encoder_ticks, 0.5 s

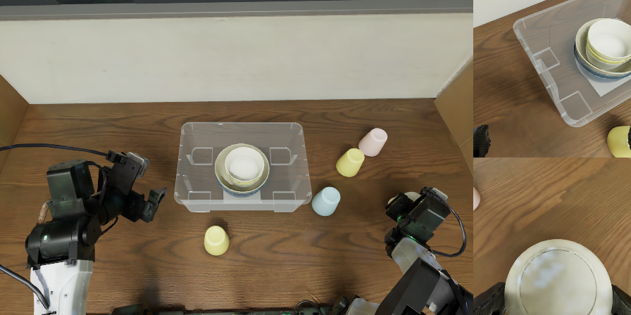R joints -40 83 30 20 0 1, 292 -501 100, 63 -54 -56, -67 -75 -3, 61. L joints 8 60 67 -53 29 27, 290 214 287, 67 -38 -64, -49 -87 0, 93. Camera 21 20 883, 49 -2 -87, -3 -100 1
1596,2994,2385,2272,2049,2063,61,2136,2734,2809,1449,2376,2352,93

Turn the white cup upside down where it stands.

1604,3030,2357,2312,2059,2049,57,2136,2734,2809,1449,2376,2352,93
